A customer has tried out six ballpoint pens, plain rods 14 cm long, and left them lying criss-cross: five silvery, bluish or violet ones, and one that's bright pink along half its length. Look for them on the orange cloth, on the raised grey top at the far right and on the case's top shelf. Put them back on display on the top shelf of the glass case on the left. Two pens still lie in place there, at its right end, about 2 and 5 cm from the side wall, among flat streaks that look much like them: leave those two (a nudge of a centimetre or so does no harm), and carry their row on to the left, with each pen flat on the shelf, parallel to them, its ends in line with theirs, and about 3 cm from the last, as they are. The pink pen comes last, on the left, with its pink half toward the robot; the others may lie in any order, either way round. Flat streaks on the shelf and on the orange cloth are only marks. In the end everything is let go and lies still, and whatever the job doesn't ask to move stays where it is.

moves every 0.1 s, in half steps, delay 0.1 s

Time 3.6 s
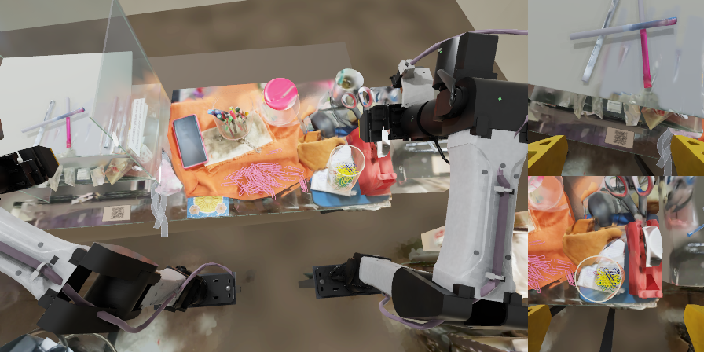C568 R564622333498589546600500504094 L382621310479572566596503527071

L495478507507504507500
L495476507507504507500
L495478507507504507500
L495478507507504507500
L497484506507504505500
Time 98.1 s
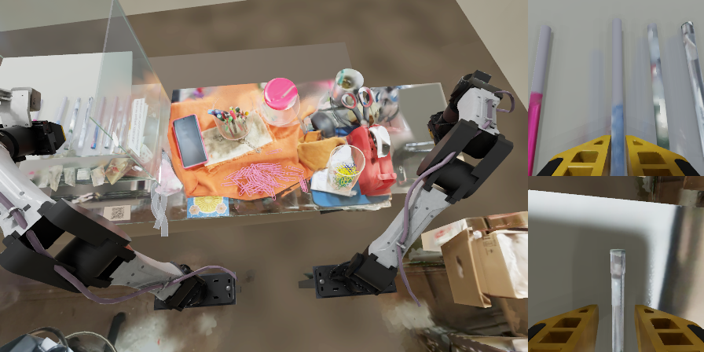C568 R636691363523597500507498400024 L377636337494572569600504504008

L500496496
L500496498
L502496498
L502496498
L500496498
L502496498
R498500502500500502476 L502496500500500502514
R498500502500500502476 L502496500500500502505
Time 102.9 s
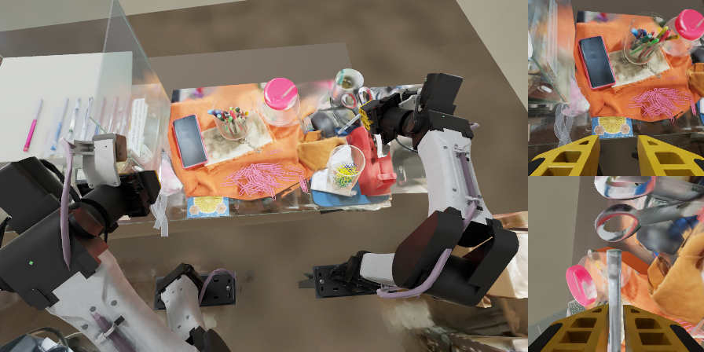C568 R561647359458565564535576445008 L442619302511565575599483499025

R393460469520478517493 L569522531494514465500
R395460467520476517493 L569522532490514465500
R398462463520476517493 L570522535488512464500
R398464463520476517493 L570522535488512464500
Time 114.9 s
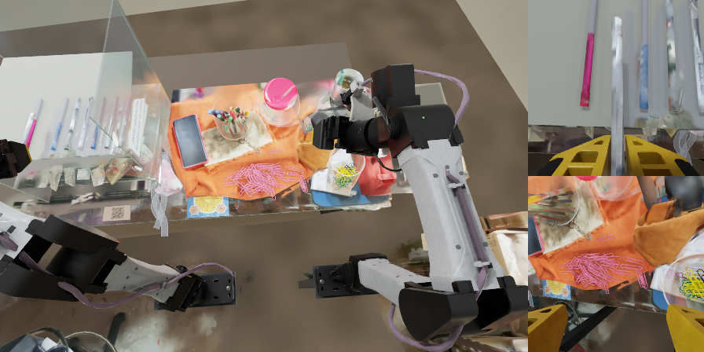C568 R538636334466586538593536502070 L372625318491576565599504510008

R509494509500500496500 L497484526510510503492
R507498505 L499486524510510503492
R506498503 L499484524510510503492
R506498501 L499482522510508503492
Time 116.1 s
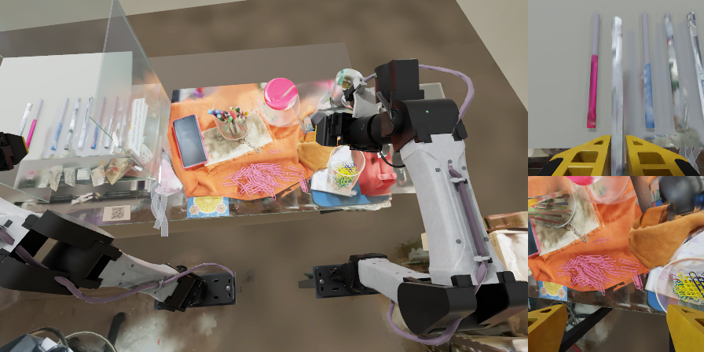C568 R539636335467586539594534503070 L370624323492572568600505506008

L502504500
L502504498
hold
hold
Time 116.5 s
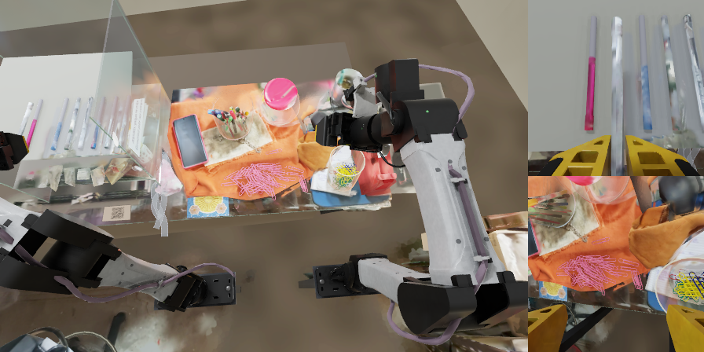C568 R539636335467586539594534503070 L370624323493572569600504505008

hold
L500506514
L499512528
L497520542
L492530545
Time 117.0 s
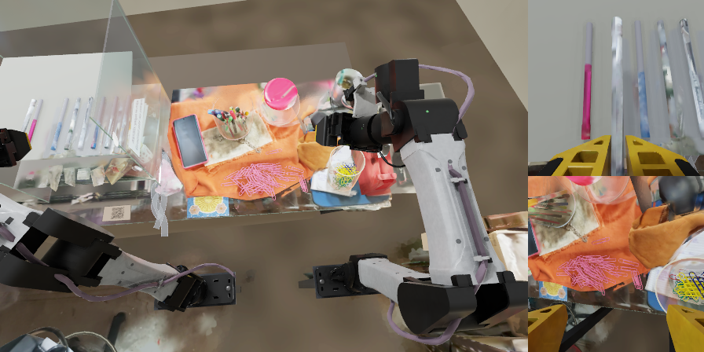C568 R539636335467586539594534503070 L371624326494572570600505503008

L491538539496494498492
L492544529495492495492
L494540513493492493492
L493540507493492493492
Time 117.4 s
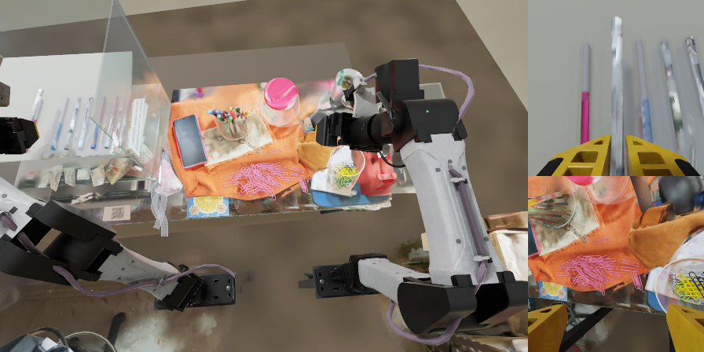C568 R539636335467586539594534503070 L371626334494570571600507502008

L491538507495492495492
L493538507495492495492
L498538504495494495492
L496534502495494495492
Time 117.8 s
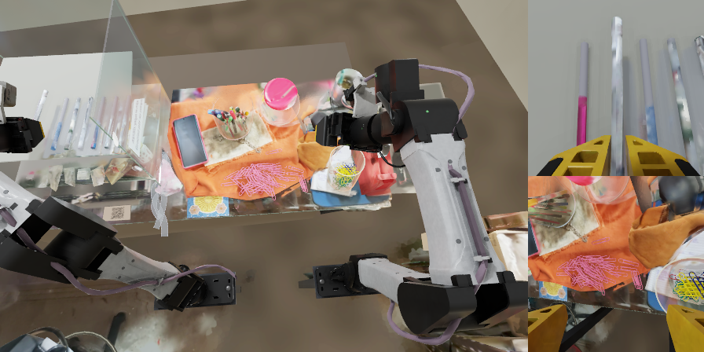C568 R539636335467586539594534503070 L370630336494571571600506502008

L496530498495494495492
L496526498496494498492
L496528498496494498492
L498524496494494497492
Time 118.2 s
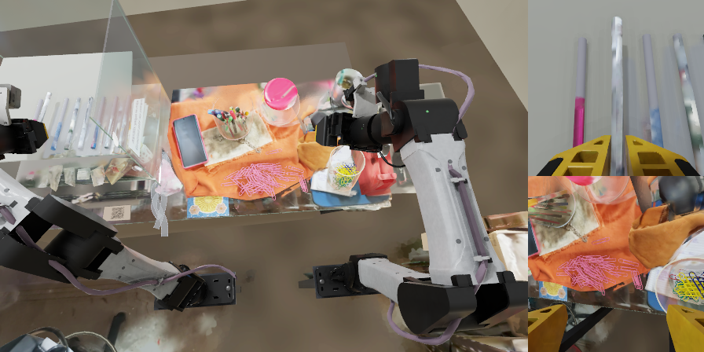C568 R539636335467586539594534503070 L370633336494571570600505502008

L501514494496494498492
L499510494496494500492
L499510494496494500492
L499508494496494500492
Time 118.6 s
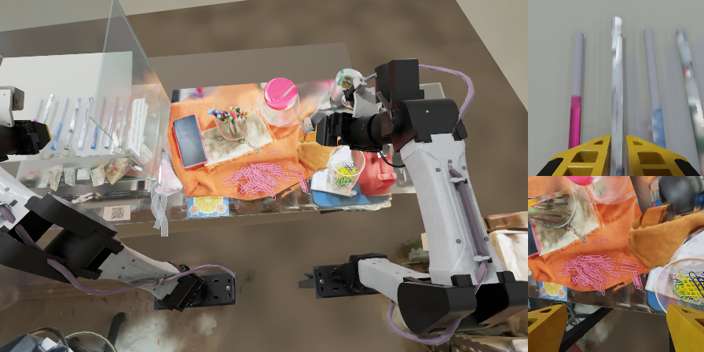C568 R539636335467586539594534503070 L370634336495571570600505503008

L499508494498494500492
L501504494
L501496494
L503496494
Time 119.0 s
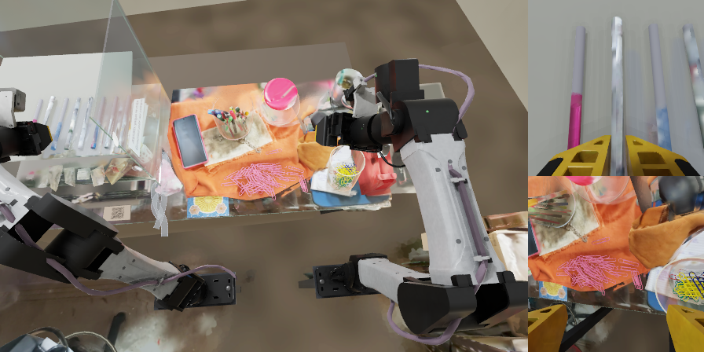C568 R539636335467586539594534503070 L370636336494572569600504504008

L503496494
L502496496
L500496498
L500496498
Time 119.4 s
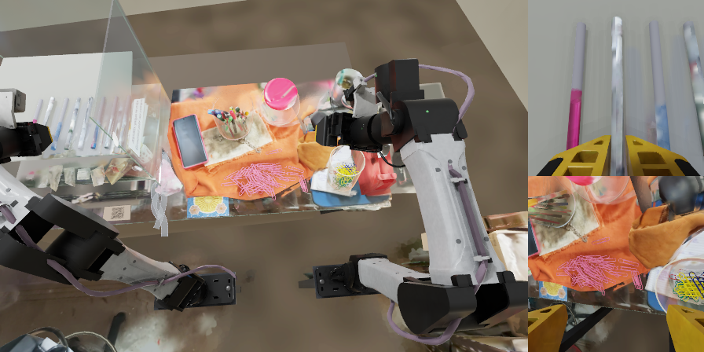C568 R539636335467586539594534503070 L370636336493572569600504505008

L500496500
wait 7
L500496500500500500514
L500496500500500500505
hold
hold
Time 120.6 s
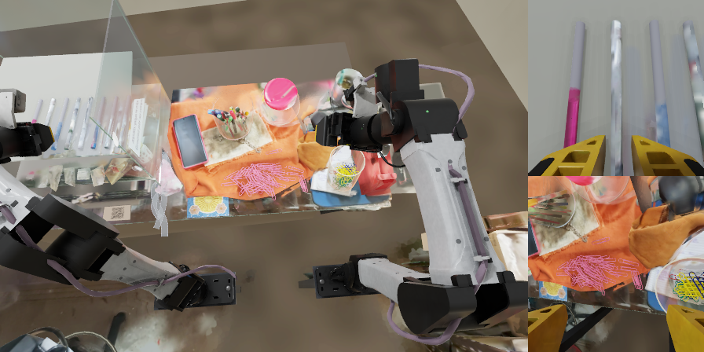C568 R539636335467586539594534503070 L370636336493573568600504505013

hold
hold
hold
L498476502505500507500
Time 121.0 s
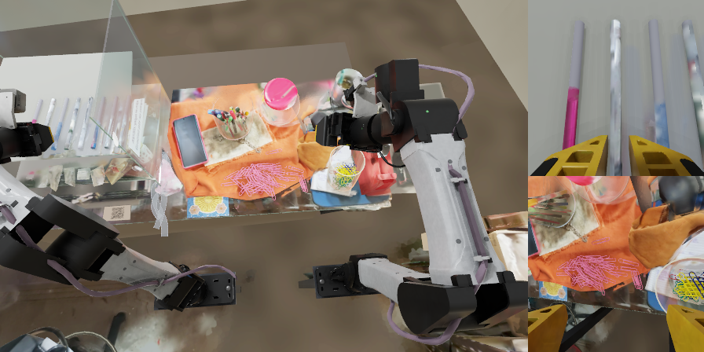C568 R539636335467586539594534503070 L370636336493573568600504505013

L498456502507500511500
L498438502510500515500
L500426500512500518500
L505430495512500516500
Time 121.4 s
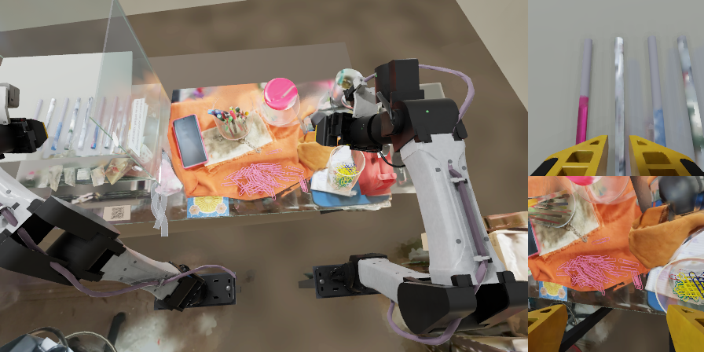C568 R539636335467586539594534503070 L369630336490570571599509506013

L505440493510500513500
L516462468507500505500
L525480445504500497500
L533494429503502490500
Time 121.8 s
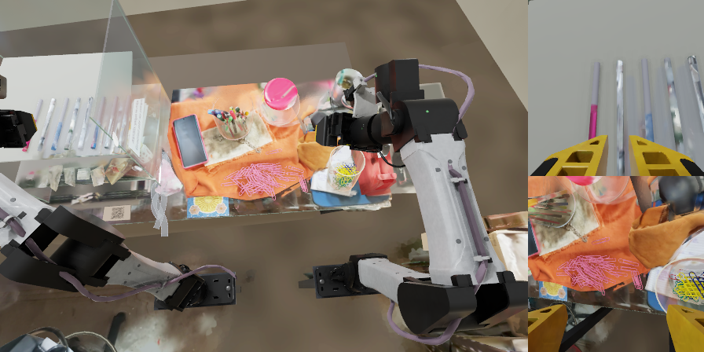C568 R539636335467586539594534503070 L372620334485565574599515506013

L531508425501502490500
L530518433501504490500
L532522437501504490500
L529518445503504490540
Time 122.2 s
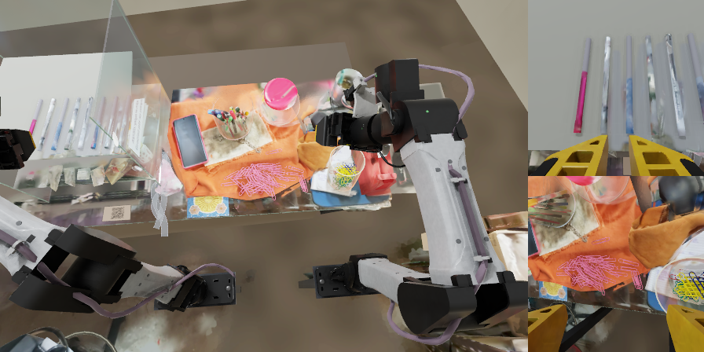C568 R539636335467586539594534503070 L377619320487566574599511508013

L526516453503504490540
L518516470503504492535
L515518476503504494518
L513520477503504494508
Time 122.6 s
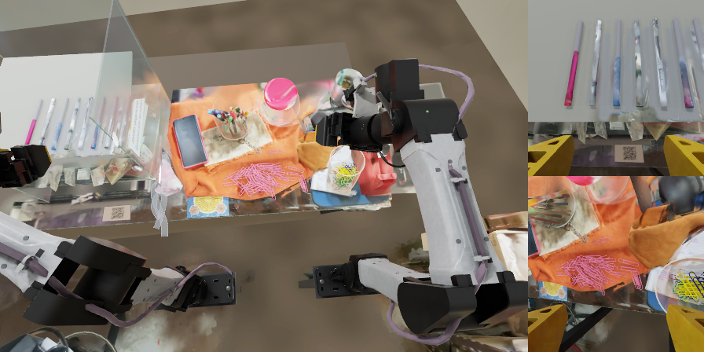C568 R539636335467586539594534503070 L380619314488565575599509508065

L513518475501502492500
L510516483503502494500
L508516485503502494500
L508518485503502494500
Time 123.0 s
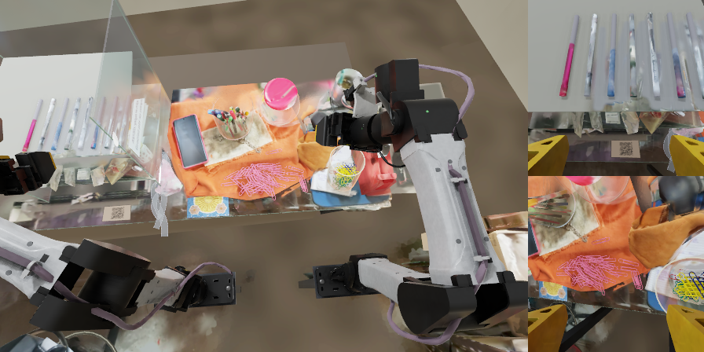C568 R539636335467586539594534503070 L382619311489565575599508508069

L508518483501502494500
L508518487501502492500
L508518487501502494500
L508518487503502494500
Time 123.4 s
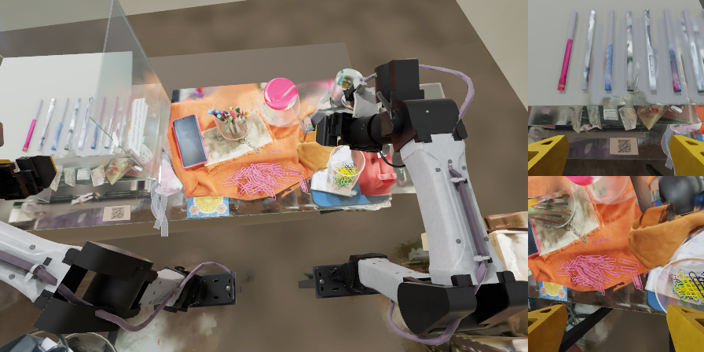C568 R539636335467586539594534503070 L383619309489565575599507508069

L507518489501502494500
L505516493501502494500
L502516496501502494500
L500516496503500494500
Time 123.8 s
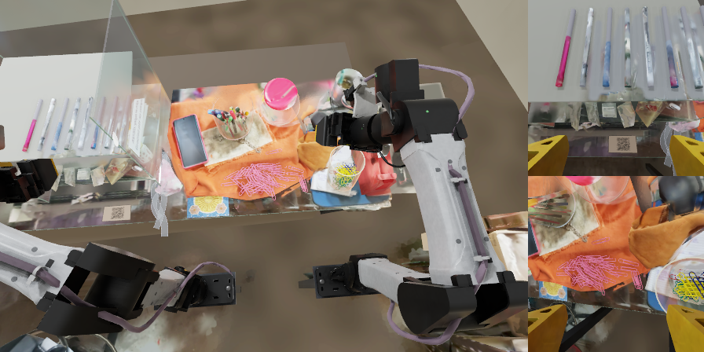C568 R539636335467586539594534503070 L384619308489565575599507508069

L500516496503500494500
L500516496501500494500
L498512500
L498508500
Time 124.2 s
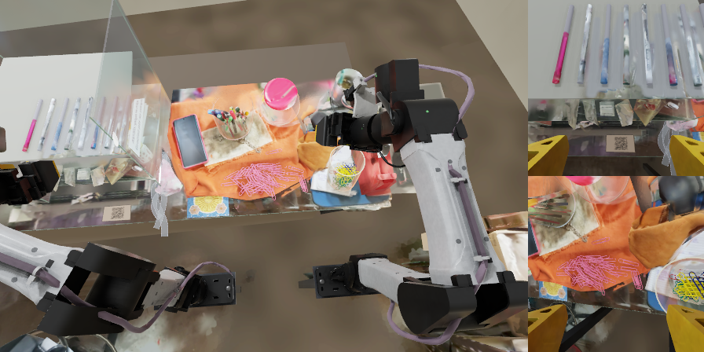C568 R539636335467586539594534503070 L384620308490565575600505508069

L498508500
L498504500
hold
hold
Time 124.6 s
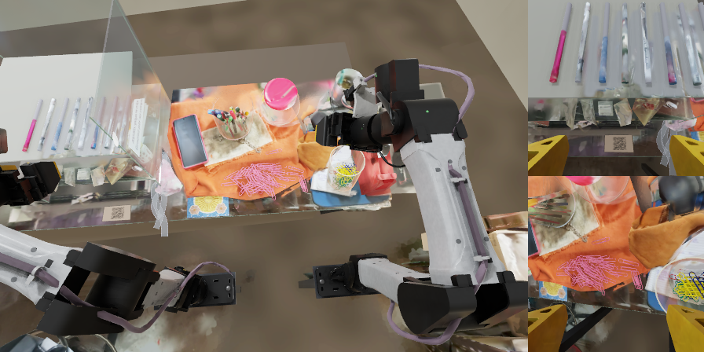C568 R539636335467586539594534503070 L384621307491565576600504508069

hold
hold
hold
hold
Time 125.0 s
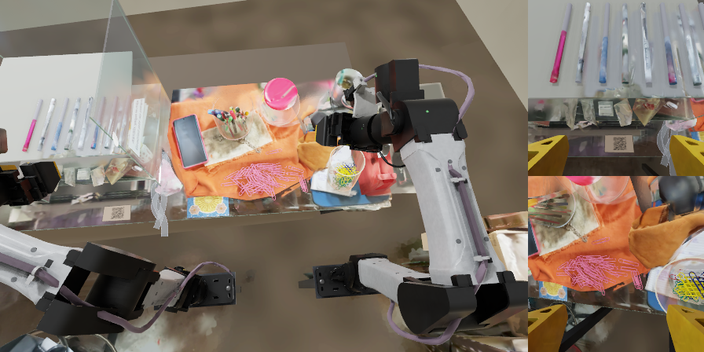C568 R539636335467586539594534503070 L384621307491565576600505508069

hold
hold
hold
hold
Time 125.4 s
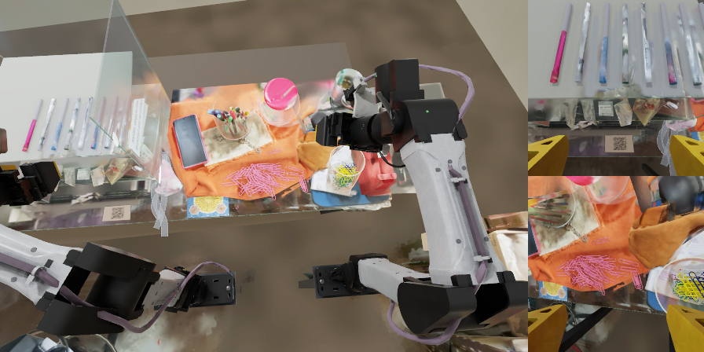C568 R539636335467586539594534503070 L384621307491565576600505508069

hold
hold
hold
hold
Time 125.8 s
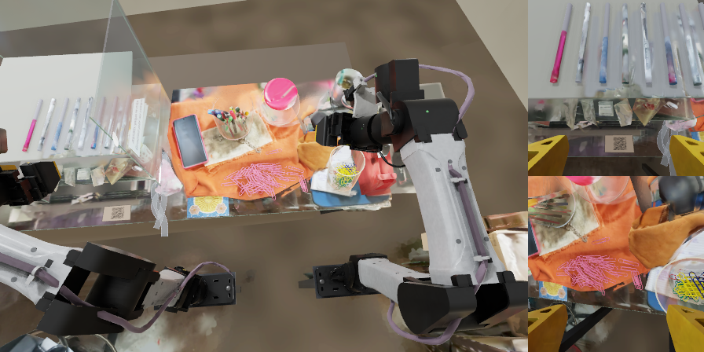C568 R539636335467586539594534503070 L384621307491565576600505508069

done
